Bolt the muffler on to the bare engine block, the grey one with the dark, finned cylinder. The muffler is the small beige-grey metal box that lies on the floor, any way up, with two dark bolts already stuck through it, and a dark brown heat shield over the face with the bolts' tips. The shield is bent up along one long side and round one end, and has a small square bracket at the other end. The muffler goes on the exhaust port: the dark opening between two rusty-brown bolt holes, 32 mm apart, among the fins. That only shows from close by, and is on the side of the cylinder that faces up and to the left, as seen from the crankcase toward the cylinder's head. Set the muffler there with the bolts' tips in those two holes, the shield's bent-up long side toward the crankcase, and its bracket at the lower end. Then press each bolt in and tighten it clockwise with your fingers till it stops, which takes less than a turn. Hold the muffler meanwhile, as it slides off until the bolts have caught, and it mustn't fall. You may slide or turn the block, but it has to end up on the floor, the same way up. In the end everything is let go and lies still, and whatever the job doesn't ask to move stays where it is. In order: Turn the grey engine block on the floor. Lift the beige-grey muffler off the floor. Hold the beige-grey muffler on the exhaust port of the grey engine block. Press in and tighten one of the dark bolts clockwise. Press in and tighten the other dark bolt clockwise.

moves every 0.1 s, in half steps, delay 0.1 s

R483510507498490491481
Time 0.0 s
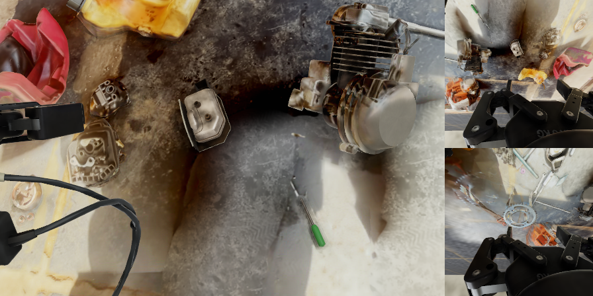C564 R596614294505587549400500509087e567570146 L415615309502589546400499507088e417571159

R464520516495482486481
R440534526491474478483
R433540533490466474492
R429542534489464472500
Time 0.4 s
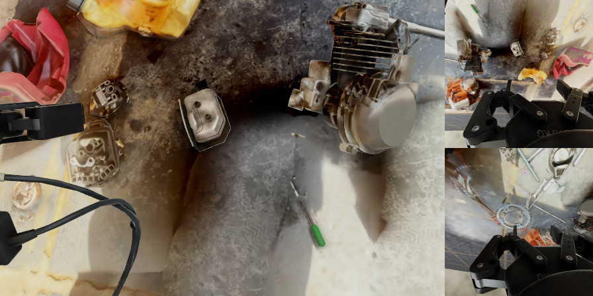C564 R585620299509589545402516488068e570566150 L415615309502589546400499507088e417571159

R430540533489464472500
R430538533487466474500
R429536534487466474500
R431538534486464475500
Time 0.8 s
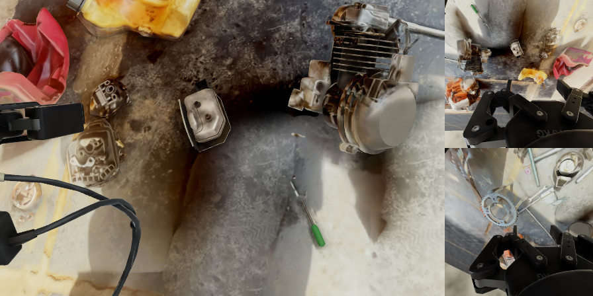C564 R569628305516590540414532460068e572558161 L415615309502589546400499507088e417571159

R430540533486464475500
R430538533484464476500
R429538534484464476500
R430538535483464478500
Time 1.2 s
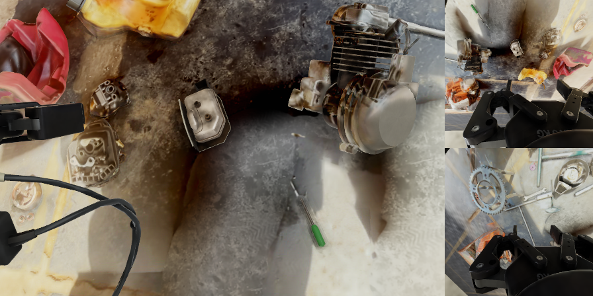C564 R554637311521591535436540434068e571549177 L415615309502589546400499507088e417571159

R430538535483464478500
R429536534481464479500
R430536533481464479500
R430538533479464479500
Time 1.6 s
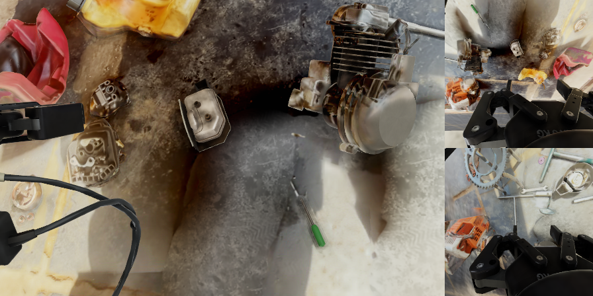C564 R539645318527592529464538415068e568545197 L415615309502589546400499507088e417571159

R429538534479464479500
R430536535478464482500
R430536535478464482500
R431538534478464482500
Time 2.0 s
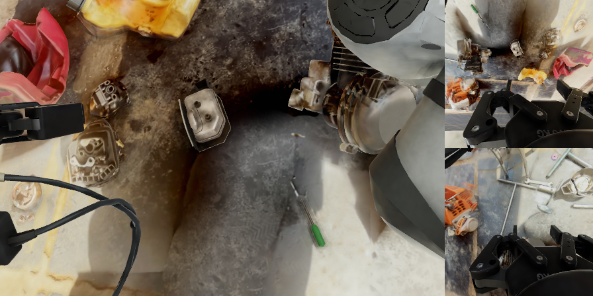C564 R524654324533592523496526404068e564546218 L415615309502589546400499507088e417571159

R429538534478464482500
R430538535477464483500
R430536535475464484500
R429536534474466486500
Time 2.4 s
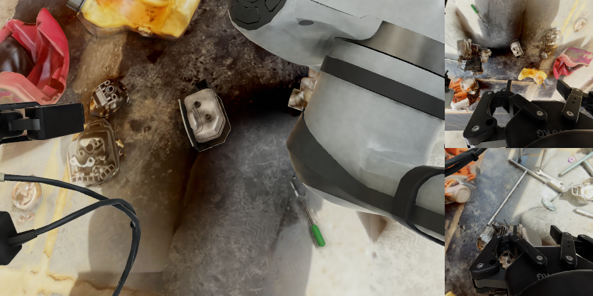C564 R509662331538591517526508404068e558553238 L415615309502589546400499507088e417571159

R429536534474466486500
R430536535474464486500
R429538534474464486500
R430538535472464487500
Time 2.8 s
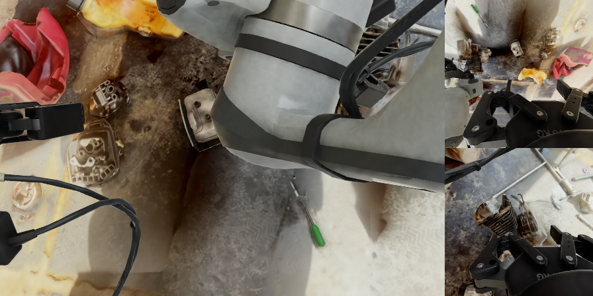C564 R494671337544589511551486415068e548567255 L415615309502589546400499507088e417571159

R427536535472466487500
R428534537471466488500
R430534535471466488500
R440528532476472492500
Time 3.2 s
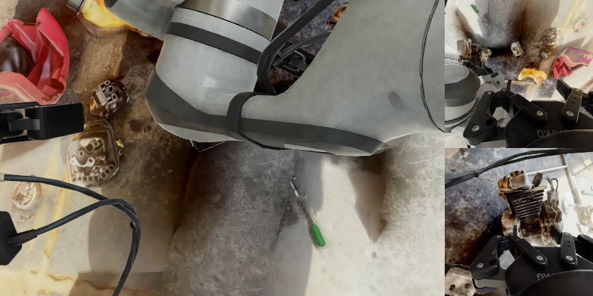C564 R479679343549587504569465437068e535587266 L415615309502589546400499507088e417571159

R452522527481478493500
R469512519488486495500
R481508514492490497500
R488504508496494498500
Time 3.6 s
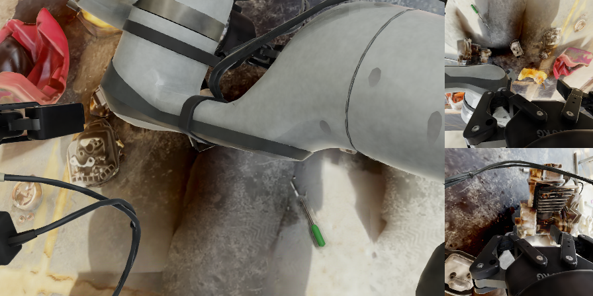C564 R471683347551586502575456450068e524605267 L415615309502589546400499507088e417571159

R496500504
hold
hold
hold
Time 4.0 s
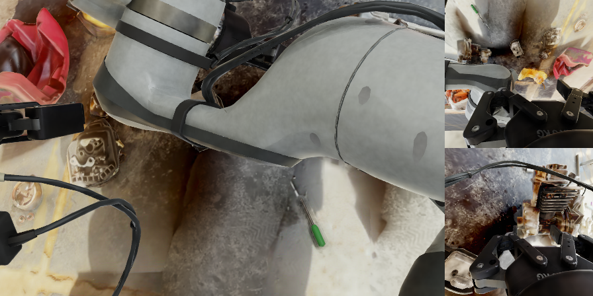C564 R471683348552586501575456451068e522609267 L415615309502589546400499507088e417571159

hold
R506506500
R510512499
R521526500
R528532499
R527538497
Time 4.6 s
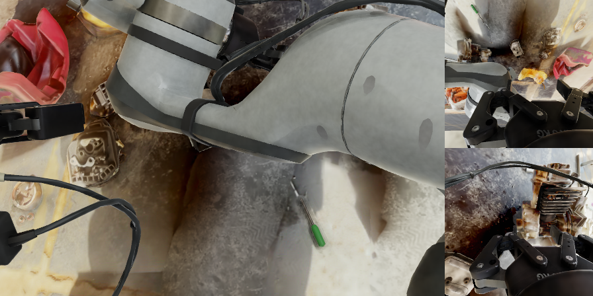C564 R474687348552585501575455451068e524606268 L415615309502589546400499507088e417571159

R520536496
R513528497
R511520498
R508510501
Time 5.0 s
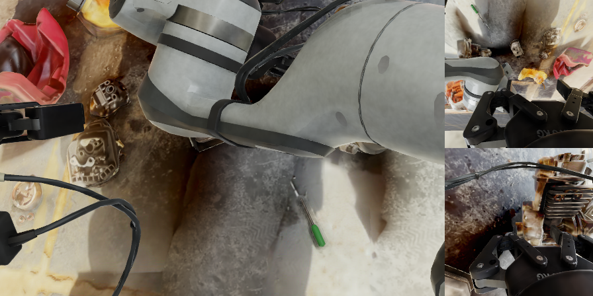C564 R478694347552585501575455451068e529603270 L415615309502589546400499507088e417571159

R507506499
R501502499
hold
hold
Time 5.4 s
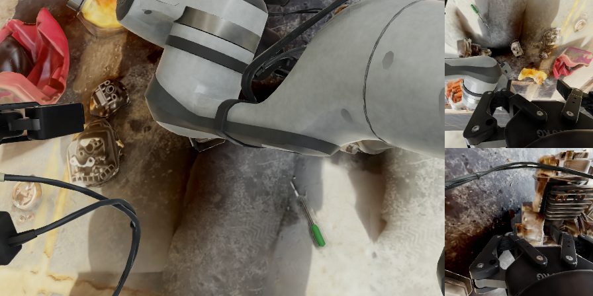C564 R479695347552585501575455451068e529602270 L415615309502589546400499507088e417571159

hold
R500500500500502500460
R500502500500502500460
R500502500499500501460
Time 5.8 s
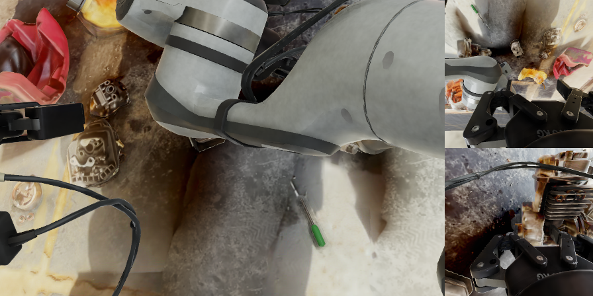C564 R479695347552585501575455451056e529602270 L415615309502589546400499507088e417571159

R500502500499500501460
R500500500500500500460
R501500499499500499460
R501500499499500499460
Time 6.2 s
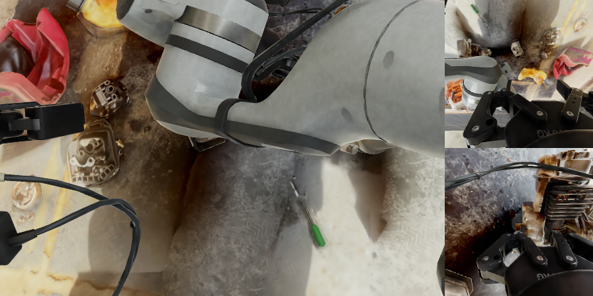C564 R479695347551586501575456451041e529602270 L415615309502589546400499507088e417571159

R501496499499500499460
R501490499
R501488499
R501490499
R502490493500492500490
R502492490500484500490
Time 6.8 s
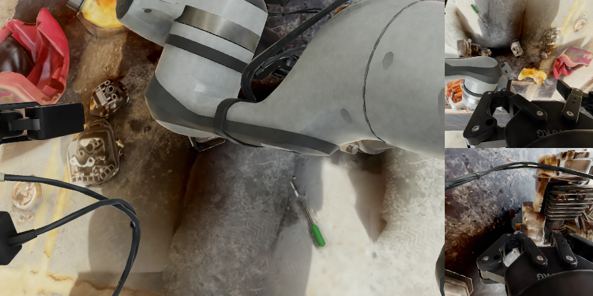C564 R479695347552586501575455452041e530601270 L415615309502589546400499507088e417571159

R504494486500476500490
R502496487500472500490
R504498486501472501490
R504494486501472501490
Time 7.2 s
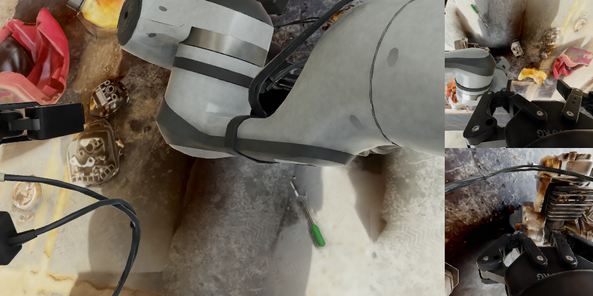C564 R479695344551585510583455467041e533593269 L415615309502589546400499507088e417571159

R506496486501472501490
R505496488501470501490
R506498489501470501490
R506500489501470501490
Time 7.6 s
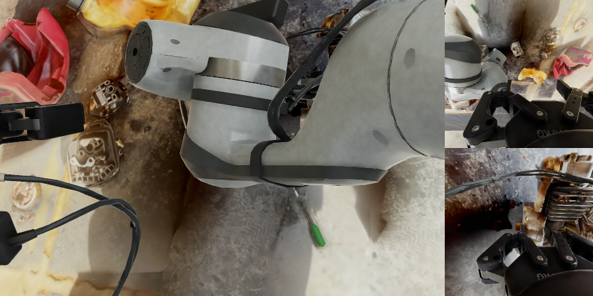C564 R481695341547586520588455484041e537585266 L415615309502589546400499507088e417571159

R508500488500472500490
R508502488500472500490
R509500489501474501490
R509498489501474501490
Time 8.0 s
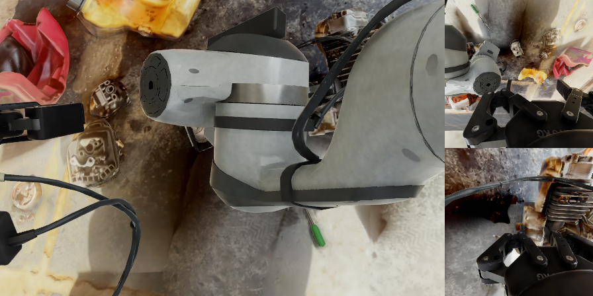C564 R482695339543585529589455501041e541578264 L415615309502589546400499507088e417571159

R506496492500480503490
R505494493499482501490
R505492493500478500490
R503490495501480501490
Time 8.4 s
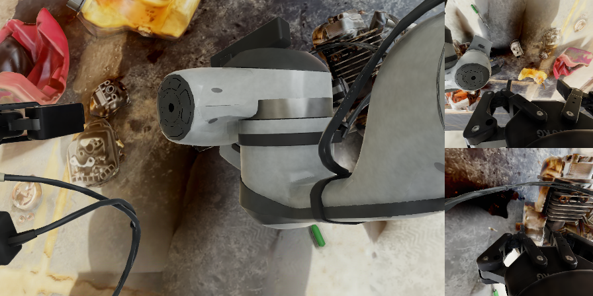C564 R484695337539586534588454513041e544574262 L415615309502589546400499507088e417571159

R499492499503488503490
R497494503
R496494504
R496494504
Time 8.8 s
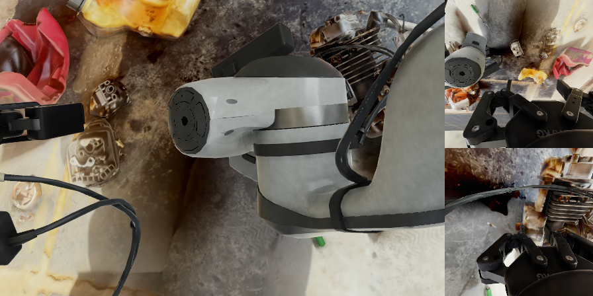C564 R485695336537586536588455517041e546572261 L415615309502589546400499507088e417571159

R500500500500500500490
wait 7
R500500500500500500540
R500500500500500500540
R491476490500500500540
R480454480500500500539
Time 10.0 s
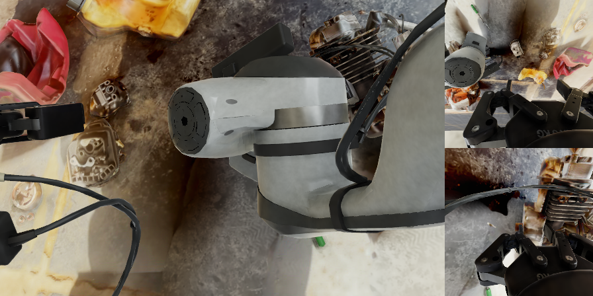C564 R484694336537586537588455517056e546571260 L415615309502589546400499507088e417571159

R460432466500498503531
R448428463502498506523
R424472484510492518514
R407516507515486526506
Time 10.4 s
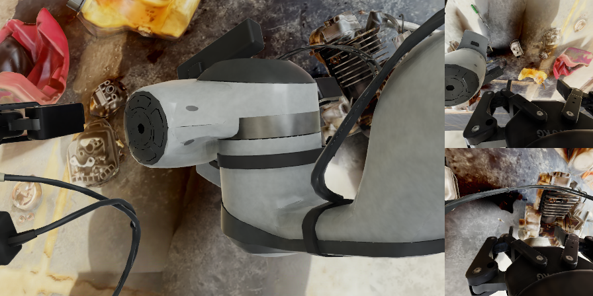C564 R472679331531586541590460518088e545568256 L415615309502589546400499507088e417571159

R399552522517484531500
R403548527517484531500
R398532524518484532500
R400534519517484531500
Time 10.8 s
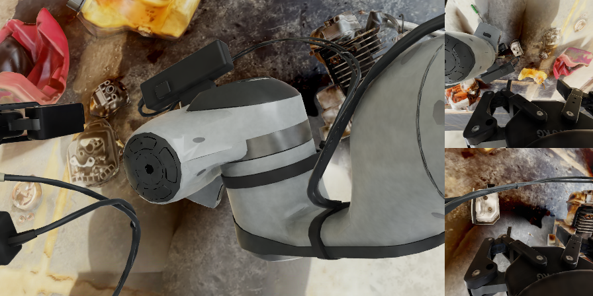C564 R451688335505584554594479525087e540573259 L415615309502589546400499507088e417571159

R408536520515486526500
R412532522514488525500
R431522516511490522500
R450518513509492516500
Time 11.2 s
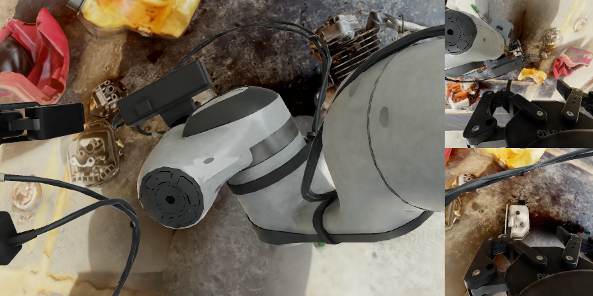C564 R435694339486578561594492532087e535581262 L415615309502589546400499507088e417571159

R470514508505496509500
R476510503502496506500
R487504498
R497504500
